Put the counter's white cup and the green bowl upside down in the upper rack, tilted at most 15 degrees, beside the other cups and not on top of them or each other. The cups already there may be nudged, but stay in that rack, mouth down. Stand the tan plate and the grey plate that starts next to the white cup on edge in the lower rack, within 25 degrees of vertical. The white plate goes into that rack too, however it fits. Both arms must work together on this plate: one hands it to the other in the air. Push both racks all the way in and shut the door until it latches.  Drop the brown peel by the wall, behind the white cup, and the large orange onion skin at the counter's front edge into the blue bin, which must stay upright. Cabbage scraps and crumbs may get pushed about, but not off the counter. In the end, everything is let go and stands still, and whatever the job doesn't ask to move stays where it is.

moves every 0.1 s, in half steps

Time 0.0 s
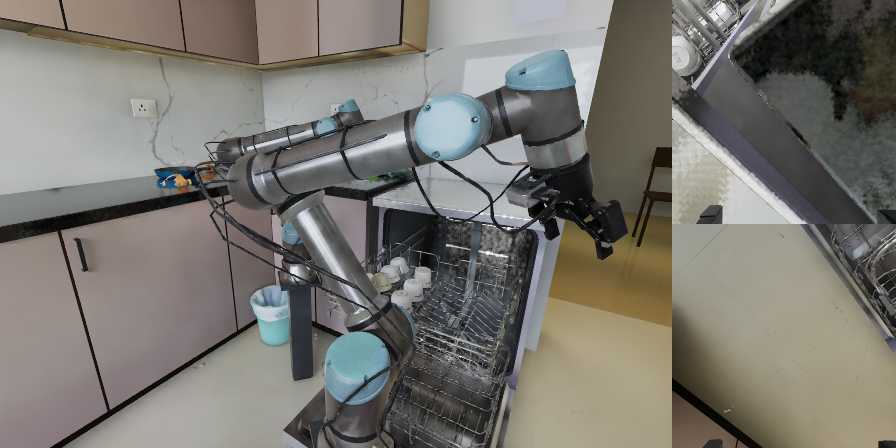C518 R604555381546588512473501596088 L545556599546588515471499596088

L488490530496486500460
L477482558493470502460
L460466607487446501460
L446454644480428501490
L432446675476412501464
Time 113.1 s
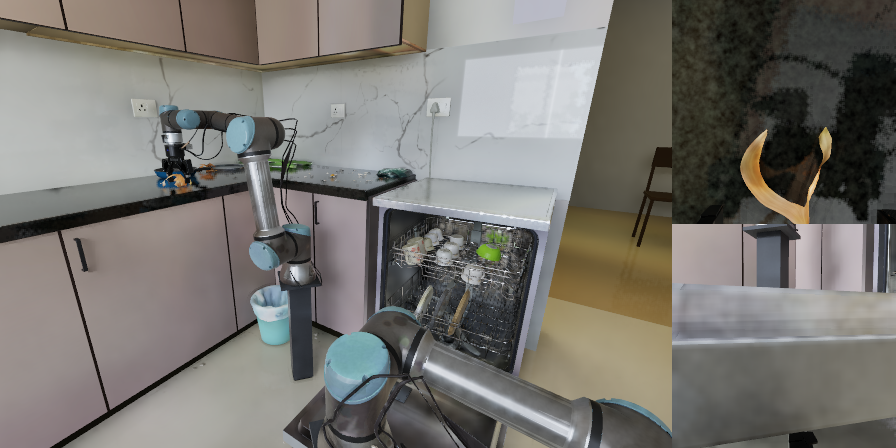C518 R586753393443506582582500557000 L322568606500600499594500466087

hold
hold
hold
L500498500500500500460
L500498500500500500460
L500498500500500500460
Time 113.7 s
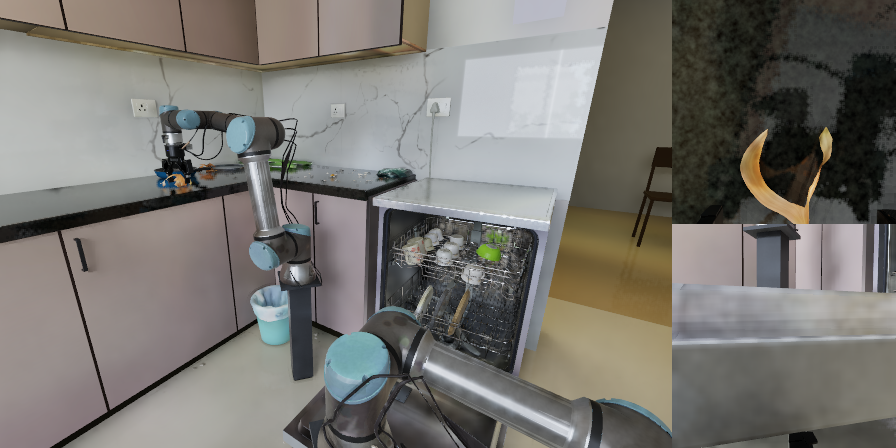C518 R586753393443505582582500557000 L322568606500600499594500466087

hold
L500498500500500500460
L500498500500500500460
L500498500500500500460
L500498500500500500460
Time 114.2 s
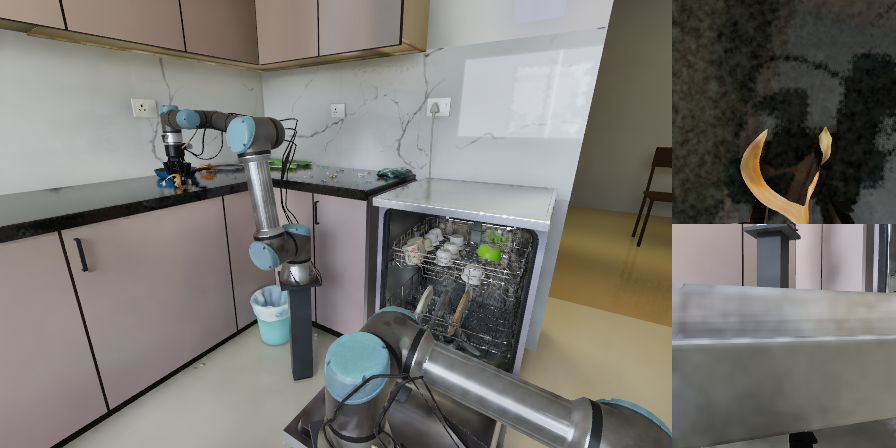C518 R585753393443505582582500557000 L323567606500600499594500466032

L500476500500500500461
L500454500500500500475
L511428498500500500487
L522410494500500500488
L533404492501500498488
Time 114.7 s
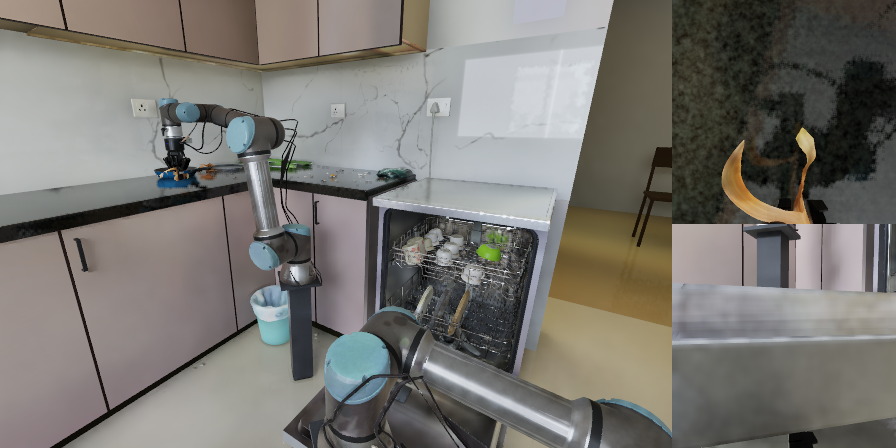C518 R585753393443505582582500557000 L323561605500600500594500466012

L541400488
L542408486
L539420487
L529444492
L519464495
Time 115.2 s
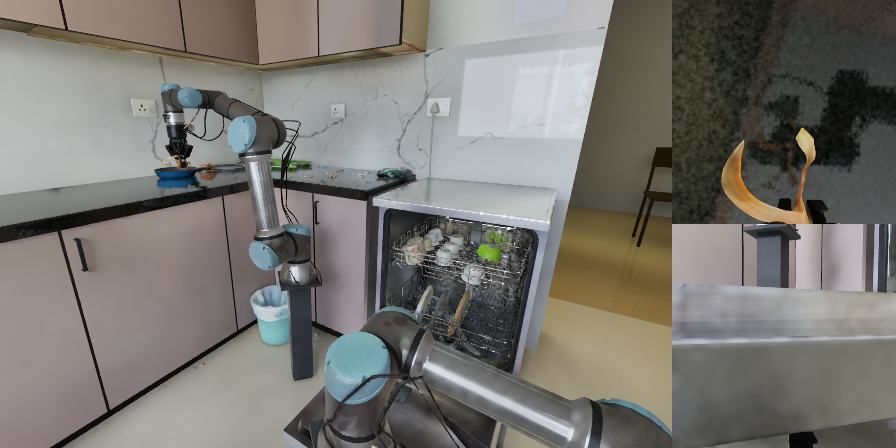C518 R585753393443505582582500557000 L329547603500600500594500466012

L511480498
L506490500
L502496501
hold
hold
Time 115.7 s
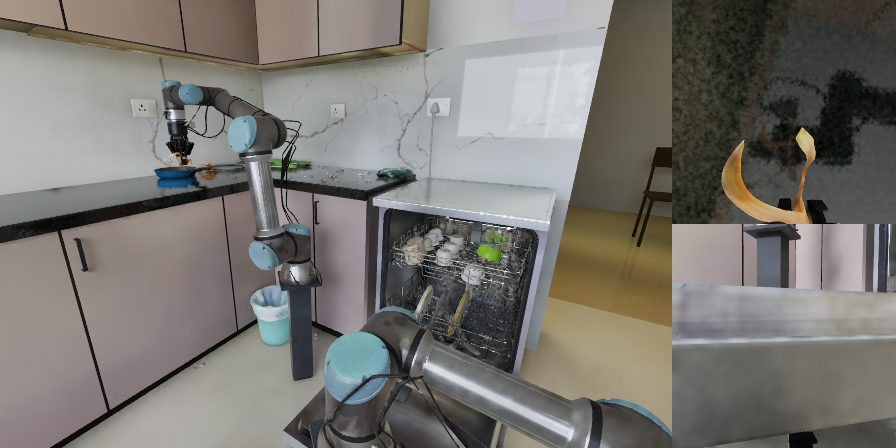C518 R585753393443505582582500557000 L330545603500600500594500466012

L497504501
L497504501
L497504501
L498504499
L500504500
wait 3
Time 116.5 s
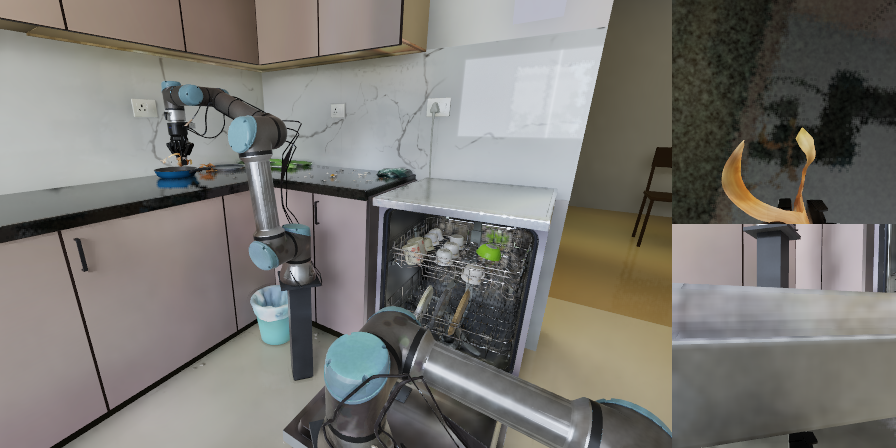C518 R585753393443505582582500557000 L330545603500600500594500466012

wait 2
R500486500 L531504493500494504490
R498470499 L563510486502490507490
R499448497 L615520474504480512490
R500432496500502500500 L658528465505474515490
R500398494498506499500 L692538459508468518490
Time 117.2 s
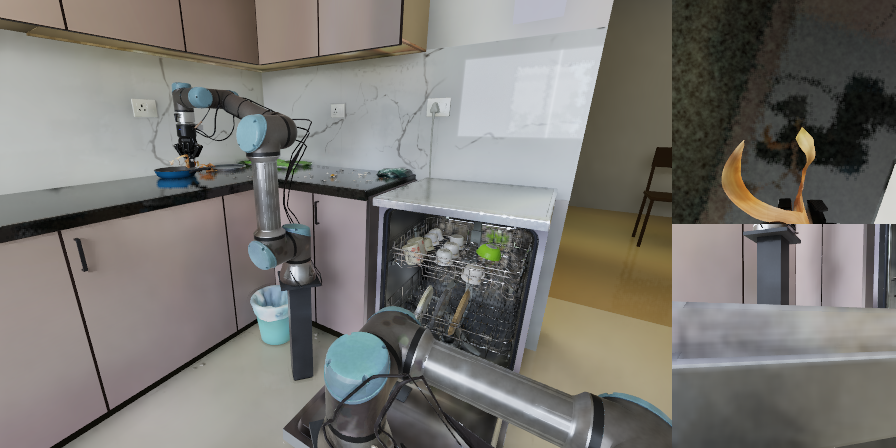C518 R585748393443505582582500557000 L342547601497600501596504473012

R500366496498508499500 L713548454509464521490
R503336499496510499500 L721562456512462520490
R505314504495512496500 L723574458514462520490
R509302514493512495500 L712600469514464514490
R514296520491514494500 L702622478515466510490
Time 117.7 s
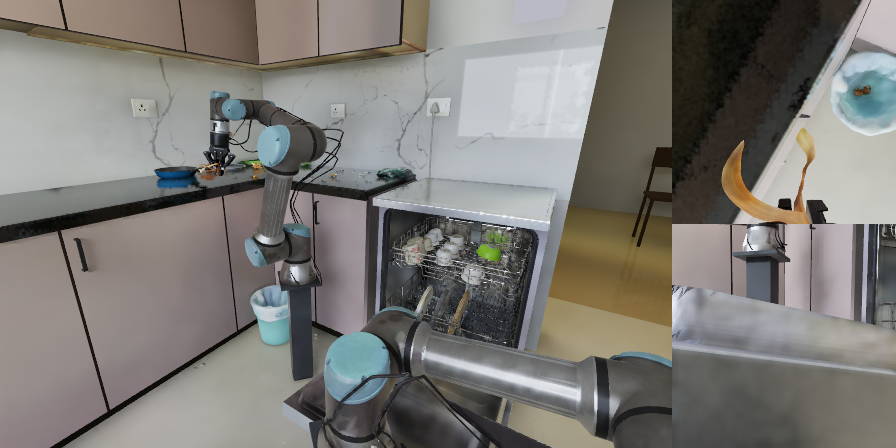C518 R586725393447508585585500553000 L375556595486599505599514492012

R521294530491514494500 L674654499512470503490
R524294537490514494500 L651678516510474497490
R531296547490514494500 L622698535507480492490
R536298555489514496500 L602712546504484489490
R542302564489514496500 L585720557503486486490
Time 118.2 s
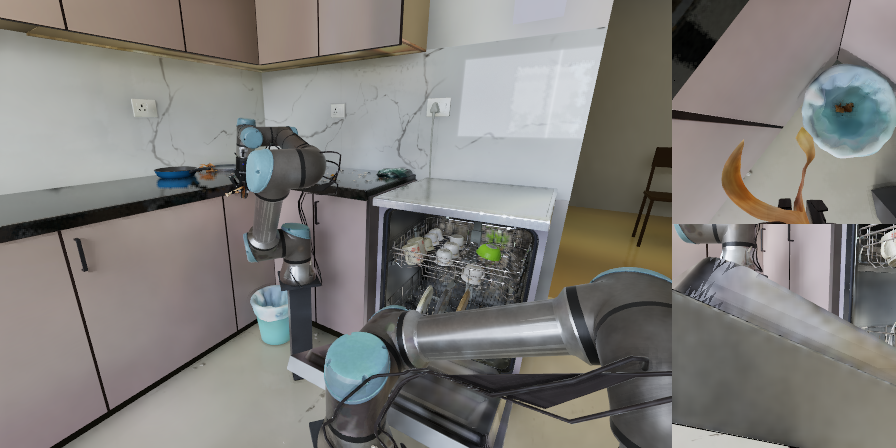C518 R590695399454514588588500547000 L397583598487599507599513505012

R545304571489514496500 L576724564501488486490
R552310581487514495500 L566726567501490486490
R556314586487514495500 L561728569500492485490
R562320595485514494500 L557730569500492485490
R566324601485514494500 L555732569500494485490
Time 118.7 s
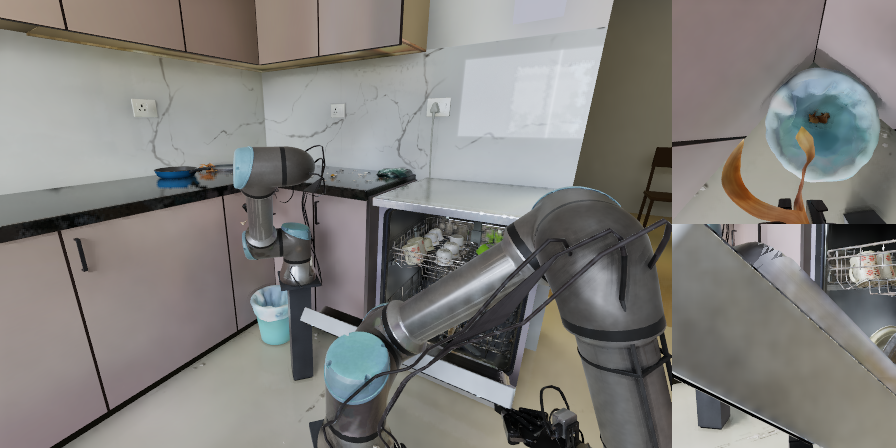C518 R598667410460522589591500540000 L406617609494600507599505511012

R571332609485514494500 L551732567499494487490
R575336615485514494500 L549732566498494489490
R580344624485514494500 L549732562500494489490
R585350630483514493500 L548732559499494491490
R591360634483514493500 L544726552501494492490
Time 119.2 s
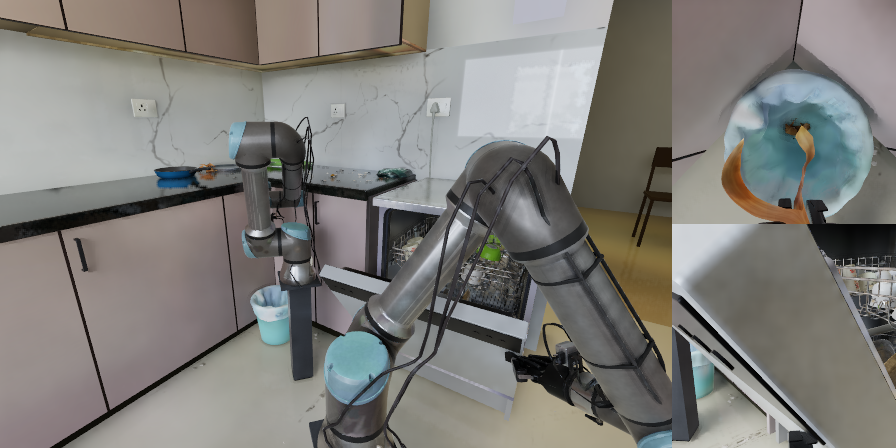C518 R610644427467530590594501534000 L413652620500600507599499514012

R595366640483514493500 L540718546500494494490
R600376646483514493500 L534696535501494496490
R603382650482514491500 L528676528501494496490
R605392655481514493500 L521644519
R608398658481514493500 L515618512
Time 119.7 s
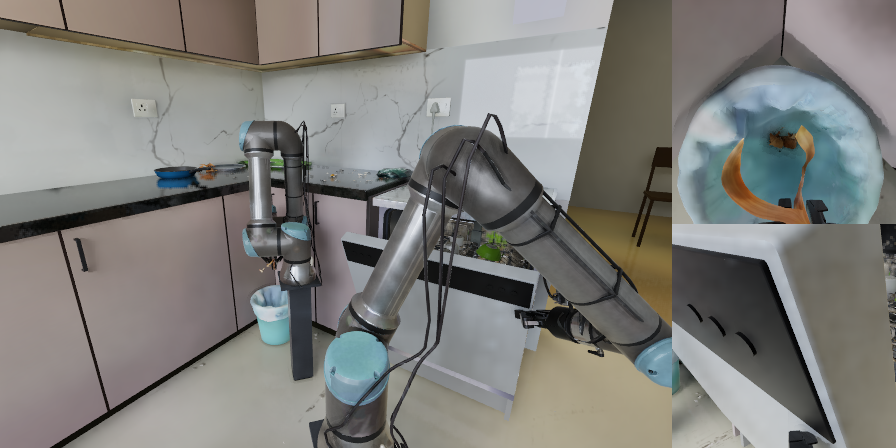C518 R624627448475540588596501527000 L418680626502600507599497517012

R608410658481512493500 L510580508
R607420656483512493500 L507550505
R597434641485512494500 L503528503
R585448628487510495500 L503514503
R569460604489508496500 L501506503
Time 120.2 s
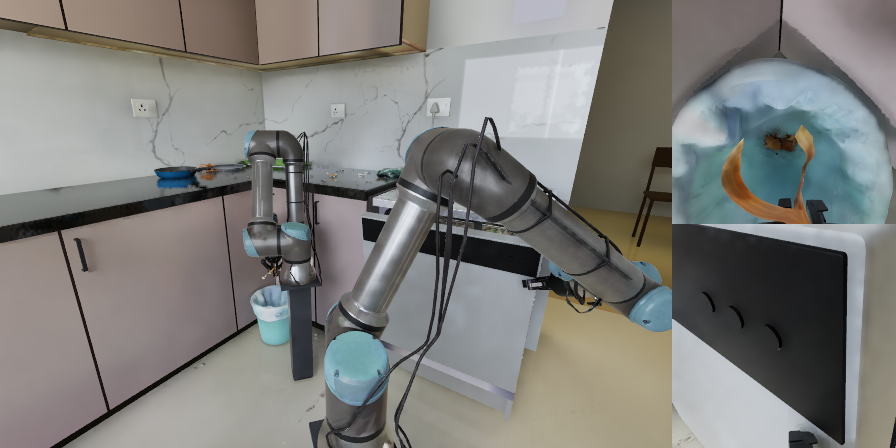C518 R639616470481549585598501521000 L419688626502600507598496517012

R553470583491506496500
R542478564493504497500
R534484550494504498500
R529488541494504498500
R526490538
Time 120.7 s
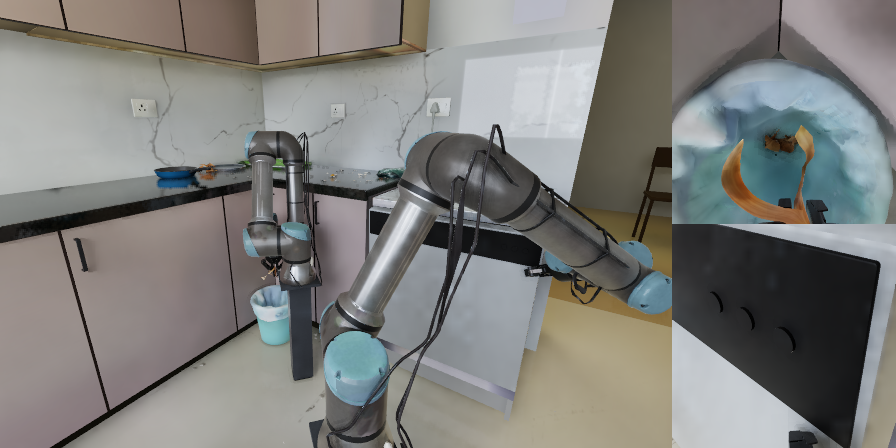C518 R646613479484553583598500519000 L419689626503600508598496517012

R525492535
R524492533496502499500
R518494526
R512494518
R506496511
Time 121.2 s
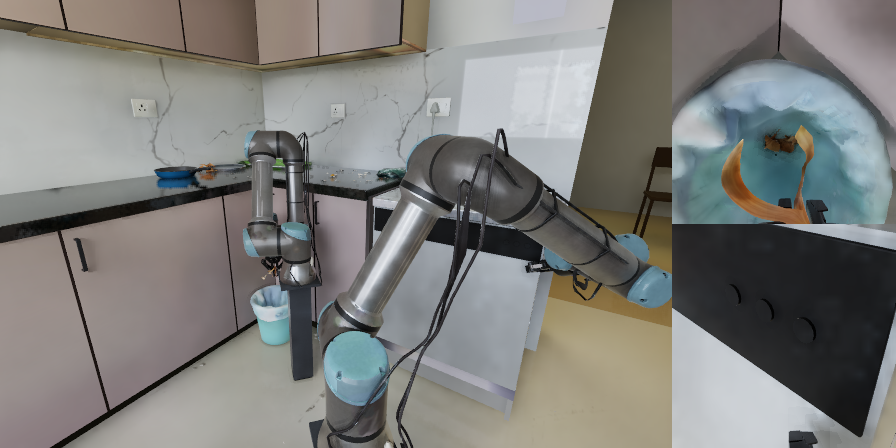C518 R649612483485554583598500518000 L419688627503600508598496517012

R502498505
hold
hold
hold
hold
R491500473 L500500500502500501540
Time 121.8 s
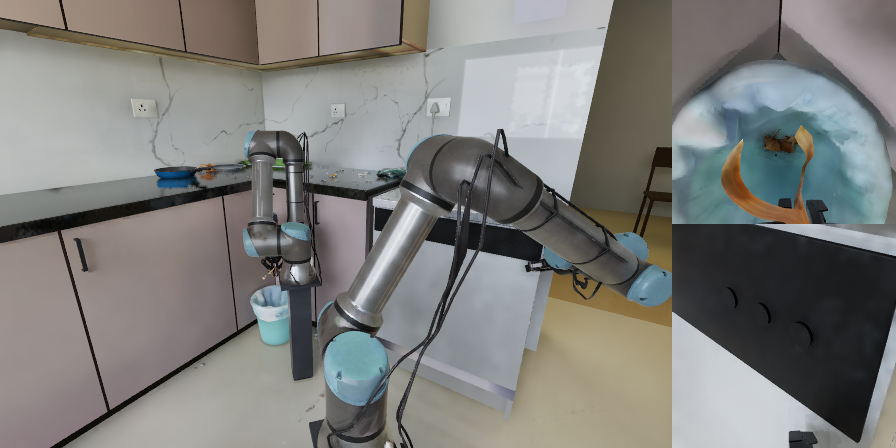C518 R649612484485554583598500518000 L419688627503600508598496517012

R481500445 L500500500502500501540
R467500408 L501500498502500501540
R457498378 L500500500500500500540
R452498370 L500498500500500500540
R451498372 L500498500500500500540
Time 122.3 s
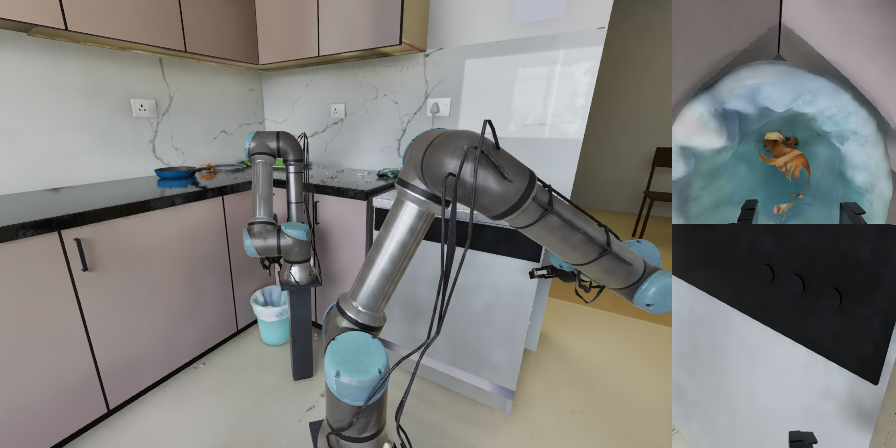C518 R645612471485555582598500518000 L419688626502600508598496517051

R458500389 L500470500500500500537
R464500406 L499440502500500500536
R473500436 L500400500500500500530
R482498459 L500368500500500500517
R490498477 L500358500
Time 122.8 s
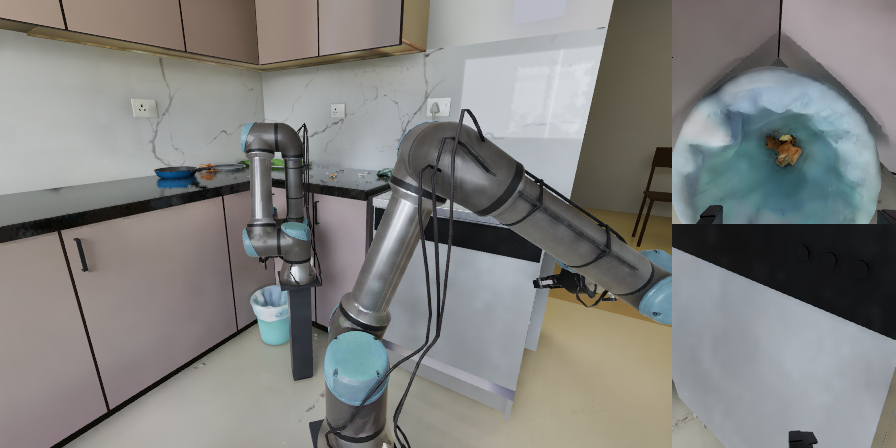C518 R640612458485555583598500518000 L419678627502600508598496517087

R494498489 L500356500
R496498494 L501376498
R497500497 L501394498
L501426498
L500452500
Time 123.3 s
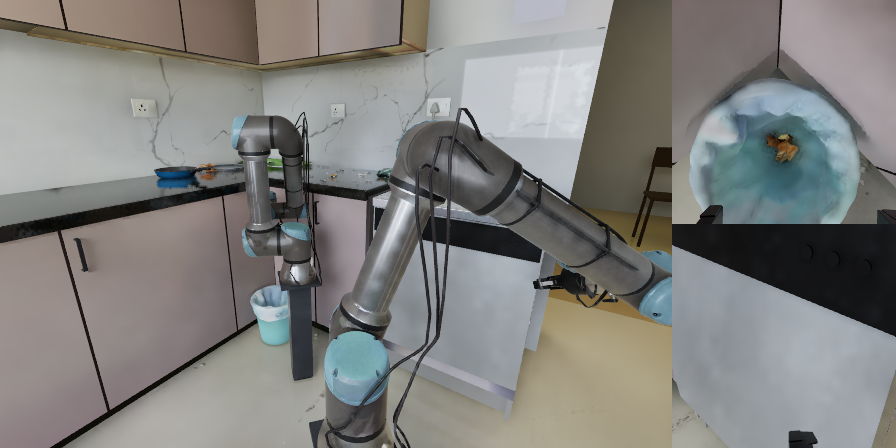C518 R639612457485554583598500518000 L419661626502600508598496517087

L500474500
L499486502
L499494502
L499496502
hold
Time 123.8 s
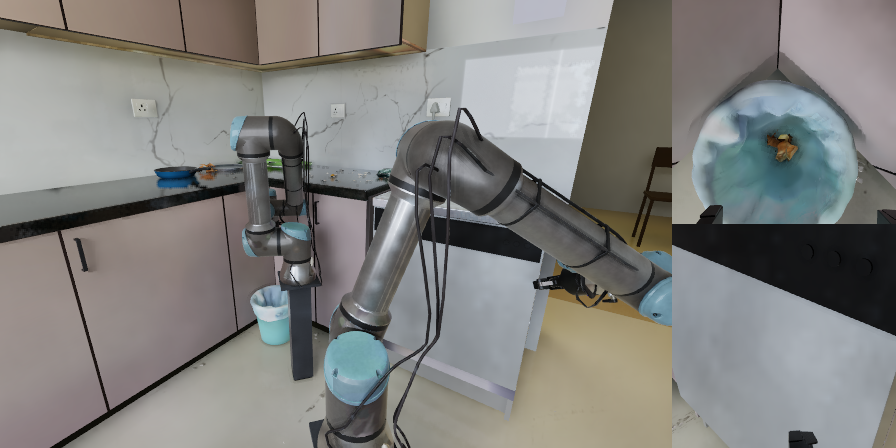C518 R639612457485554583598500518000 L419659626502600508598496517087

hold
hold
hold
hold
hold
